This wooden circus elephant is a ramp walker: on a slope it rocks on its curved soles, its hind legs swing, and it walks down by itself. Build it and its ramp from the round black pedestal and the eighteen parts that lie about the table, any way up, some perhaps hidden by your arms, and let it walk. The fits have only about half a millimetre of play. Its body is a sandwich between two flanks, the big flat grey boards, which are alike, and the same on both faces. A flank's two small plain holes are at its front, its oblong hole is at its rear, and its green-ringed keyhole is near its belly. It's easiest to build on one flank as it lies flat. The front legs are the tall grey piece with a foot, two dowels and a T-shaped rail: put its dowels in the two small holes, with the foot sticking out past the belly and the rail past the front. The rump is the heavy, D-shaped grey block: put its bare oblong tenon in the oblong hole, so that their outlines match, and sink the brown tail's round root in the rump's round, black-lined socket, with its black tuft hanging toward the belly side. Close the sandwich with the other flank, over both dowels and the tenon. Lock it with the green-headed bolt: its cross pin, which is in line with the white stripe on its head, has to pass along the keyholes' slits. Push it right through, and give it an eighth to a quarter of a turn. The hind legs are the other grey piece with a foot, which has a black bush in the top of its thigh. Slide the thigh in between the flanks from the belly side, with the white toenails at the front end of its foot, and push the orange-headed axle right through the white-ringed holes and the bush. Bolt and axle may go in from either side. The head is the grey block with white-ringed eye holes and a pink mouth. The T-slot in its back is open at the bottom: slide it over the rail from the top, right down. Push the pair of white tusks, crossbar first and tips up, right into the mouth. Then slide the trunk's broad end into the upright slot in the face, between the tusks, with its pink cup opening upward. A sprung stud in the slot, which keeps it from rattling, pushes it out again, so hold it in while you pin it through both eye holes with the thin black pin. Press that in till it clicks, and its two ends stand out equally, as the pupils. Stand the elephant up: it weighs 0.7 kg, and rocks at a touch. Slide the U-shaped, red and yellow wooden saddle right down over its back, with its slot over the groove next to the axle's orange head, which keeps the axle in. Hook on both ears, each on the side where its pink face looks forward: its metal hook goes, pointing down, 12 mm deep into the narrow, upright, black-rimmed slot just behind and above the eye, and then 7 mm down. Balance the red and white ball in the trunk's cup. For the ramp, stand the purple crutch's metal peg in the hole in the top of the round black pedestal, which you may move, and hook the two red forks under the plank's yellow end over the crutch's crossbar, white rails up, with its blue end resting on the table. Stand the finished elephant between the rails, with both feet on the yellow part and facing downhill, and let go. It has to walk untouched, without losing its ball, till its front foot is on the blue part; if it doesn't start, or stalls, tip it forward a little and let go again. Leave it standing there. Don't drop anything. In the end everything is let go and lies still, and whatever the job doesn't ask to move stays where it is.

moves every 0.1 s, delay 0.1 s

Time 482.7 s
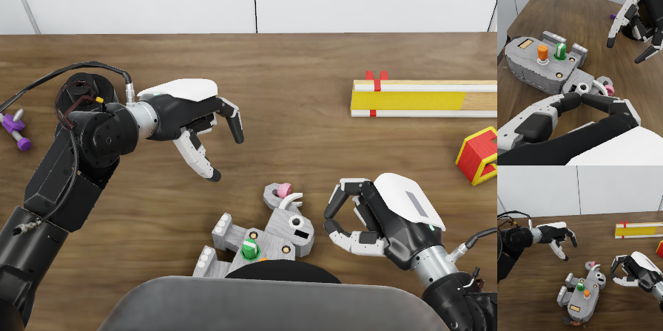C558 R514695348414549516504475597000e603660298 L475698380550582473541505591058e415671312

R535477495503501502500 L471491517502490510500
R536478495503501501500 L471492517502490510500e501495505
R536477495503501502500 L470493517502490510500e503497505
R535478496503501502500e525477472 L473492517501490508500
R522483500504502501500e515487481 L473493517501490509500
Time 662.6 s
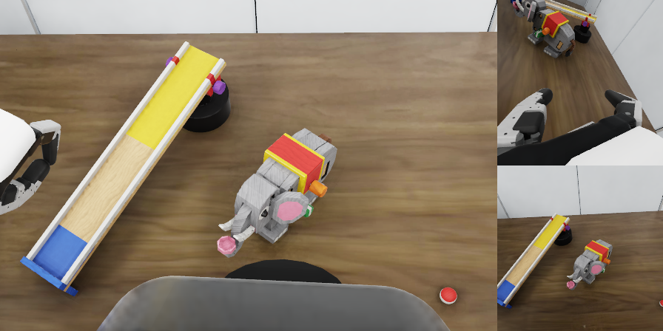C558 R576678362423546543525460588072e615666257 L433651347525587543545450574000e382670272

R512510520499504481500
R513512521498504481500
R515512521496505481500
R517512521495506482500
R518512519493506483500
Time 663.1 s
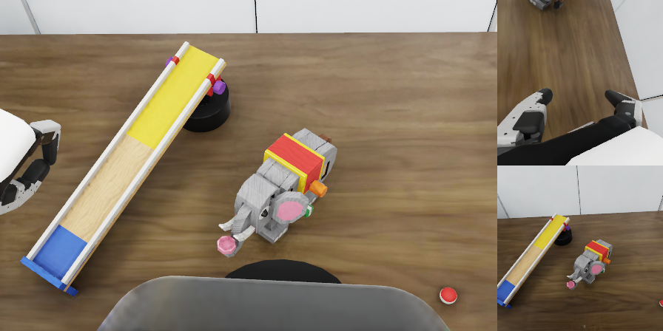C558 R584684371444568547520456588072e616663265 L433651347525587543545450574000e382670272

R519512518492507483500
R521512517491508484500e492505519
R521512515490509485500e473536516
R519513511489510489500
R517514508489512494500
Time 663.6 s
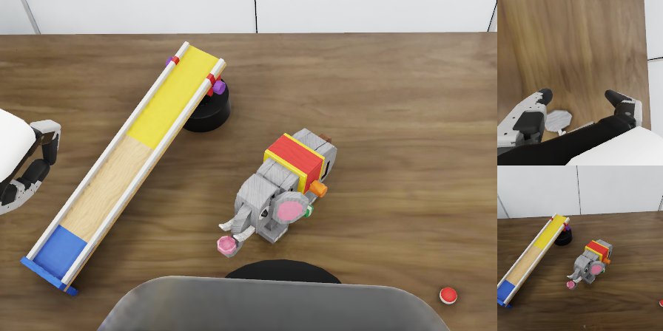C558 R597690379478589539520465592072e611667275 L433651347525587543545450574000e382670272

R519517503487512494500e470526519
R517514502487512495500
R514512499487512496500
R513513496486512496500
R510513492485512497500
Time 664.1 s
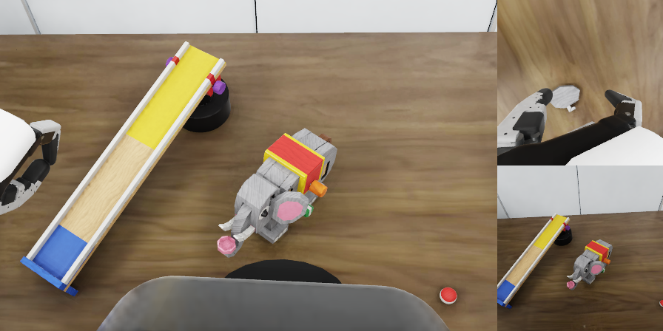C558 R608697377497598518537484592072e599676284 L433651347525587543545450574000e382670272

R507513491486511498500
R502509494491507500500
R499510497495504501500
R500511497497503500500e483511504
R500513496497502501500e481513503
